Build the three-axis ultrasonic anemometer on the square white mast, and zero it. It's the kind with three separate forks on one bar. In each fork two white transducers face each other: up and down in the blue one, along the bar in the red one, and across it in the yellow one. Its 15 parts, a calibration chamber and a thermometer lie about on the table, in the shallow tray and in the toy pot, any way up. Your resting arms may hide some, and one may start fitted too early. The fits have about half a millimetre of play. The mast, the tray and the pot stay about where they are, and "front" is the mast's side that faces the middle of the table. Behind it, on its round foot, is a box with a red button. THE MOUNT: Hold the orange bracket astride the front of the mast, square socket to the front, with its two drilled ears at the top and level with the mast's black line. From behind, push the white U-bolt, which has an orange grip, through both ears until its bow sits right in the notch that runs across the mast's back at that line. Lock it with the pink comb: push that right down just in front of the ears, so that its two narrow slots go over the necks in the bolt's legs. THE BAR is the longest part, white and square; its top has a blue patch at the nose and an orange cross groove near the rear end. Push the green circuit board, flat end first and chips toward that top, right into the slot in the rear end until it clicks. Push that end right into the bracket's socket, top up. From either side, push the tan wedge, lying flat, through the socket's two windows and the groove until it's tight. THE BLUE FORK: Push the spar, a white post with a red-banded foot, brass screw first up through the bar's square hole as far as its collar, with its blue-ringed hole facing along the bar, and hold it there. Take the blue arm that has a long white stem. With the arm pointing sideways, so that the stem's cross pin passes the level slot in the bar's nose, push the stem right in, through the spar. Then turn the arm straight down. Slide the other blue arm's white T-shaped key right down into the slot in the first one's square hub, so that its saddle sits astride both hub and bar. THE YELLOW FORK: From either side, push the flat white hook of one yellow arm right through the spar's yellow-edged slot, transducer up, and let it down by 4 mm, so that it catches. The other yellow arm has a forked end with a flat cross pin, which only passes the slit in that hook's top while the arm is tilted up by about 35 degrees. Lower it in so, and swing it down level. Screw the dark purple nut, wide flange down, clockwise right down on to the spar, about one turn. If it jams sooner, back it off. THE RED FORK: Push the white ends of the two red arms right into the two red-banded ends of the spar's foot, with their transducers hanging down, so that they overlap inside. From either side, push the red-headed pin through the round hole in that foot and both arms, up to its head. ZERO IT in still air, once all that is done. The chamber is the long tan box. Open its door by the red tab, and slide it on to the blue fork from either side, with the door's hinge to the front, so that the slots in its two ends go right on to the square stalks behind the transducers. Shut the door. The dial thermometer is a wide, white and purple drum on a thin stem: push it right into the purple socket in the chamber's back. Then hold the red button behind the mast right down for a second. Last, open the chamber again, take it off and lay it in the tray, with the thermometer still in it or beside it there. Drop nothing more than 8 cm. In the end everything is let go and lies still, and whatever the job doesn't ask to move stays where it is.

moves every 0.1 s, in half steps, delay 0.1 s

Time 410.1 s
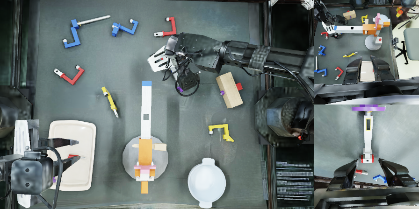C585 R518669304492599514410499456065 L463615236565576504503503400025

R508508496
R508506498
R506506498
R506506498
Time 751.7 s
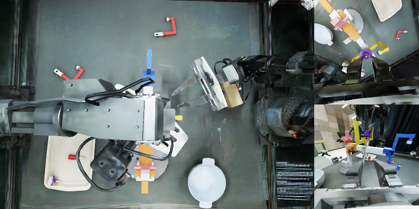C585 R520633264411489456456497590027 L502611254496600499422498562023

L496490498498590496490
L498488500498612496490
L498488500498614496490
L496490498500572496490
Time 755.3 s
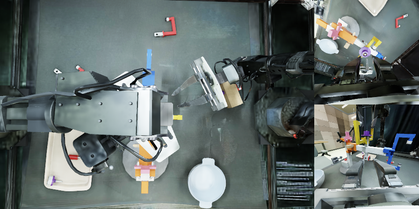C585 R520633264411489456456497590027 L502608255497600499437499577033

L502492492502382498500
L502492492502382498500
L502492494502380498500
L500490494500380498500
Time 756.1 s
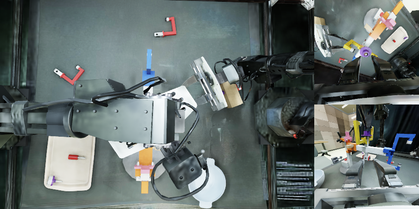C585 R520633264411489456456497590027 L501608254496600499423496437033

L504490498502380496500
L504488498502380496500
L502486502502380496500
L500488504502380498500
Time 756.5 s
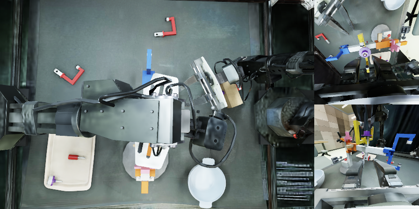C585 R520633264411489456456497590027 L501608253496600499489498401033

L502490506502380498500
L502490506502378498500
L502490506502378496500
L500488504502424496500
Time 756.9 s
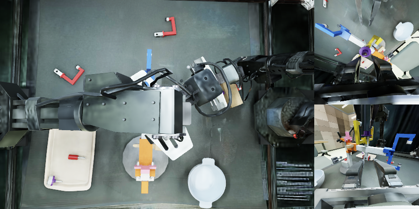C585 R520633264411489456456497590027 L502609252496600498562501422033

L498482504502468496500
L494476504502492494500
L496476504502496494500
L496476504502498494500
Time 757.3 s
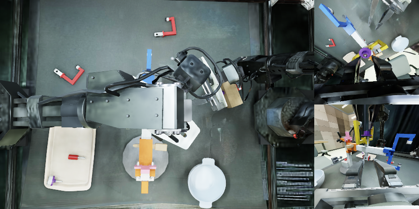C585 R520633264411489456456497590027 L502610253495600498578503438033

L496476504502498494500
L498476504502498492500
L498476504502498492500
L498474504502498492500
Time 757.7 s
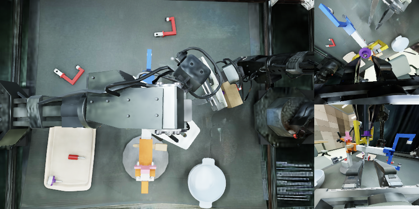C585 R520633264411489456456497590027 L502610253495600498578503438033

L496474504502498494500
L494474504502498494500
L496476504502498494500
L498476504502498492500
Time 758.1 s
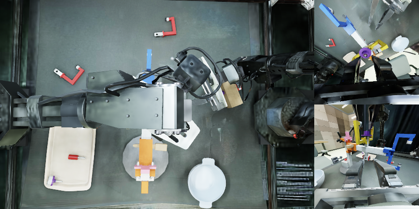C585 R520633264411489456456497590027 L502610253494600498578503438033

L498476504502498492500
L496476504502498494500
L494476504502498494500
L494474504502498494500
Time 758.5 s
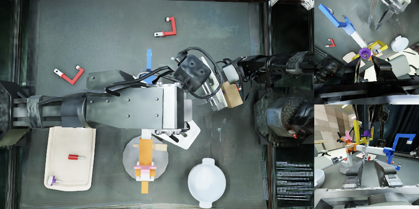C585 R520633264411489456456497590027 L502610253495600498578503438033

L496476504502498494500
L496474504502498494500
L496476504502498494500
L496476504502498492500
L496476504502498492500
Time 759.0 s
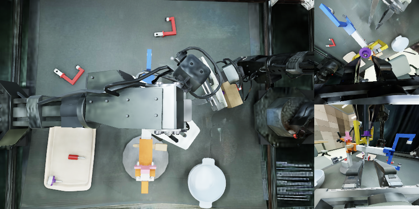C585 R520633264411489456456497590027 L502610253495600498578503438033

L496476504502498494500
L496474504502498494500
L496474504502498494500
L498478506502498494500
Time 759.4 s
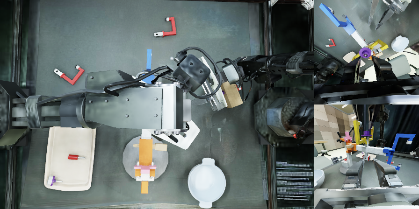C585 R520633264411489456456497590027 L502610253495600498578503438033

L498476504502498492500
L498480504502498494500
L498478504502498494500
L496478504502498494500
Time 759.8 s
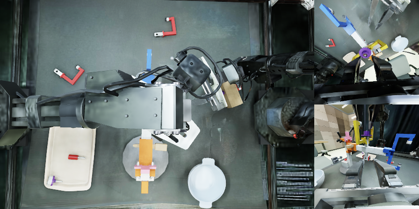C585 R520633264411489456456497590027 L502609253495600498578503438033

L498478504502498494500
L498478504502498494500
L496480506502496494500
L494482508502494494500
L494484508502494494500
L493480510502496494500
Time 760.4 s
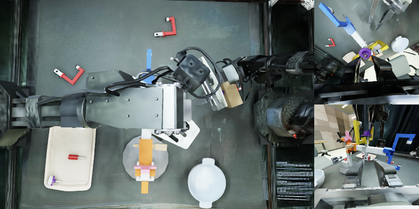C585 R520633264411489456456497590027 L502610253495600498579503438033

L494482508502498494500
L494482506502498492500
L494482506502498492500
L494480506502498492500
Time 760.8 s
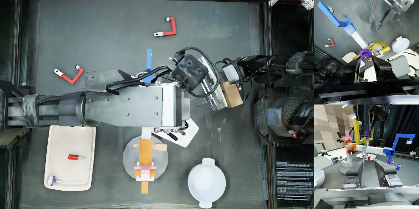C585 R520633264411489456456497590027 L502612253495600498579503439033

L494480506502498494500
L496478508502498494500
L494476506502498494500
L496476506502498494500
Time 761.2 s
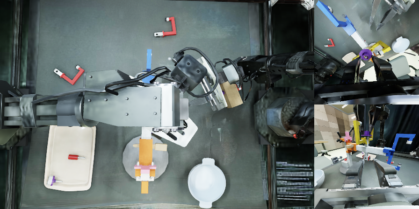C585 R520633264411489456456497590027 L502612253495600498579503439033

L496476506502498494500
L496474506502498494500
L496476506502498494500
L496474504502498492500
L498476508502498492500
L496476506502498494500
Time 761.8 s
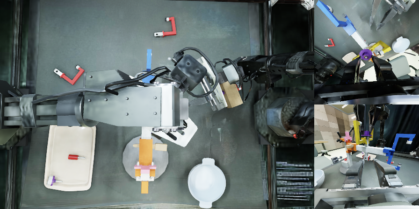C585 R520633264411489456456497590027 L502612253495600498579503439033

L494474508502498494500
L496474506502498494500
L498474506502498492500
L496476506502498494500
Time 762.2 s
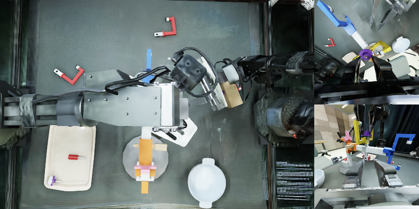C585 R520633264411489456456497590027 L501612253494600498579503439033

L498476506502498492467
L496476506502498494467
L496474506502498494478
L496474506502498494478
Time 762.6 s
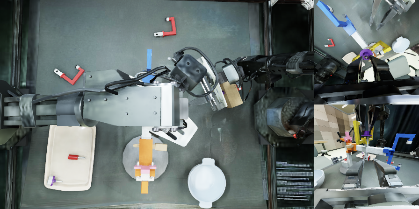C585 R520633264411489456456497590027 L501612253495600498579503439023

L498474506502498492478
L498476506502498492490
L498476504502498492490
L496476506502498494490
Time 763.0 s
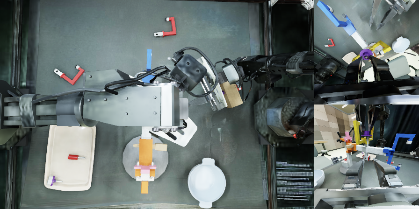C585 R520633264411489456456497590027 L502612253495600498579503439023

L496476506502498494490
L496476506502498494490
L498474504502498492490
L498474506502498492490
L496474506502498492490
L496476506502498494490
L496474506502498494490
L496474506502498494490
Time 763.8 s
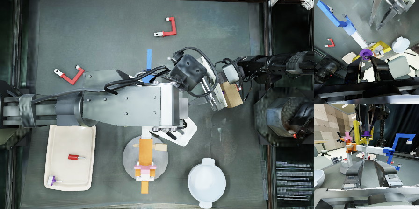C585 R520633264411489456456497590027 L501612253495600498579503439023

L498474506502498492490
L500476504502498492490
L500476506502498492490
L498474506502498492490
L498474506502498492490
L498476506502498494490
L498480504
L498482502500500494490
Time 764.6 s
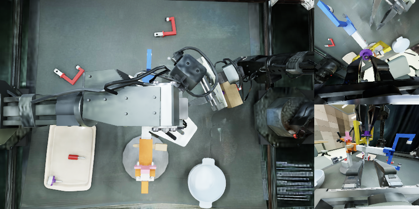C585 R520633264411489456456497590027 L501612253495600498579503439023

L498486502
L496486504500540496490
L496486504498578494490
L498484502498600494490
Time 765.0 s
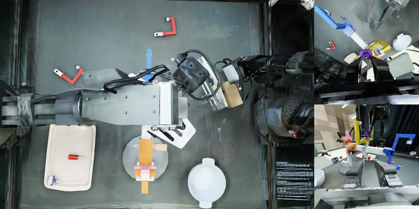C585 R520633264411489456456497590027 L501612253495600497569502427023

L502486502498604494490
L502486502500566494490
L500486502502526494490
L502486502502544492490
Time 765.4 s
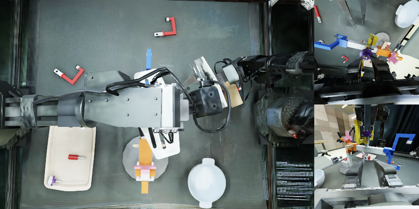C585 R520633264411489456456497590027 L501612254494600497524498403023

L500484502500580492490
L498484500500600494490
L496484500500604494490
L496484502500566494490
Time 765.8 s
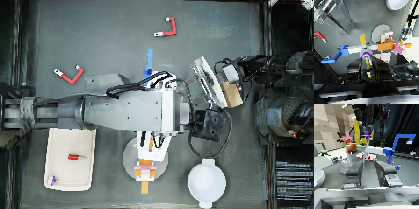C585 R520633264411489456456497590027 L501613254495600497474496403023

L498484500500526494490
L498484500500544494490
L498484500500580494490
L498484502498602494490
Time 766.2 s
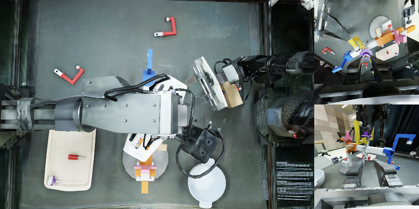C585 R520633264411489456456497590027 L501613254495600497443495418023

L496482500498604492490
L498482502500566492490
L498484500500526494490
L498482502500544494490
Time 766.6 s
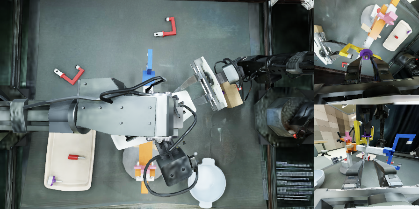C585 R520633264411489456456497590027 L501613255495600497409494458023

L498484502500580494490
L496482500498602494490
L496482500498604492490
L496484500498564494490
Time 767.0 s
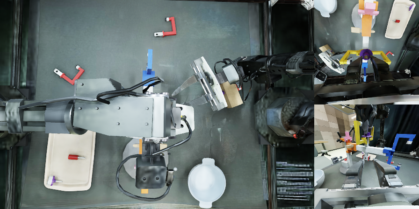C585 R520633264411489456456497590027 L502613255495600497400495507023

L496486500500528496490
L494486502500508498490
L494486500
L494484500
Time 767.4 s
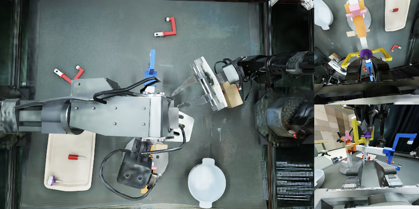C585 R520633264411489456456497590027 L502613254496600497403497525023

L494486502
L494484500
L494484502
L494486500
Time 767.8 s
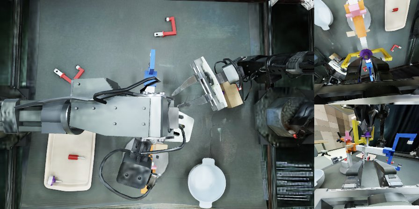C585 R520633264411489456456497590027 L502613254496600497403497526023

L494484502
L494486502
L494486502
L494486502
L494486502
L494486502
L494486500
L494486502500516498490
L494486502500530496490
L496488502500536496490
L496488502500536496490
L496488502500524498490
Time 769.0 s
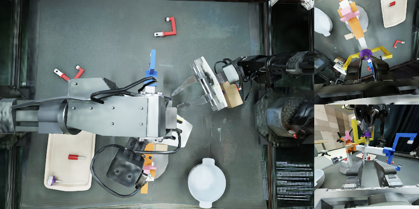C585 R520633264411489456456497590027 L502613254497600497409498542023

L494486502500512498490
L494488504
L494488502
L494490504
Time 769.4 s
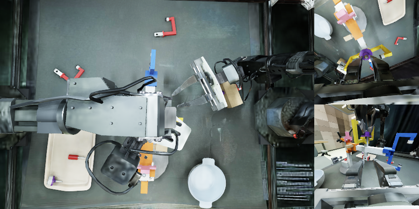C585 R520633264411489456456497590027 L502613254497600497412498548024

L494488502
L494486502
L494488502
L494488504
L496490502
L494488502
L494486502
L494488502
L494488502500512498490
L496488502500522498490
L496488502500528498490
L494488502500530498490
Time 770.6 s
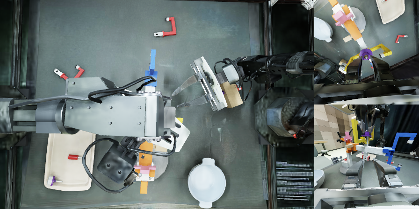C585 R520633264411489456456497590027 L502613254497600497416499555024

L494488502500520500490
L494490502500510500490
L496490502
L498488502
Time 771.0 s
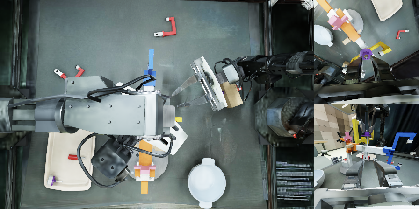C585 R520633264411489456456497590027 L502613254496600498422499563025

L496490500
L496490500
L498488500
L498488500
L498490500
L498490502
L498488500
L498490500
L498490500
L498490502
L498488502500500498514
L498486502500500498508
L498484500500500498506
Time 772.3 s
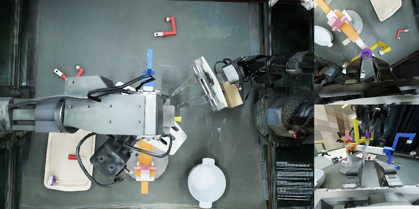C585 R520633264411489456456497590027 L502613254495600498423498564029

L502484502
L504488502
L504492502
L506494502
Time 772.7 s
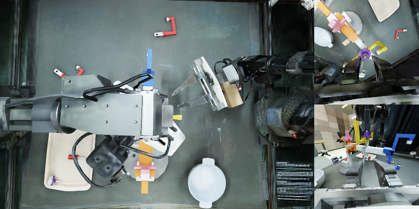C585 R520633264411489456456497590027 L501611254495600498424498565033

L506494502
L506494502
L506496502
L504494502
L504494502
L506496502
L506496502
L506496502
L506496502
L504496502
L504498502
L502496502
L504496502
L504498502
L504500502
L504500502
L504498502
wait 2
L504498502
R491508515508508496509 L504478502
R480514531516516493509 L502460500
R473518550523524491505 L500464508500484500500
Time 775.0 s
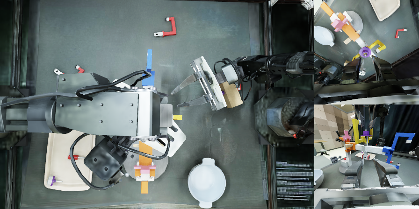C585 R519634265410492458458496591033 L501607255498600498424500565033

R469518560527528488500 L501480512500472502500
R470514568529530488500 L501496520500460504500
R472514574529532486500 L501506522500456504500
R474512576529532486500 L499514524500454504500
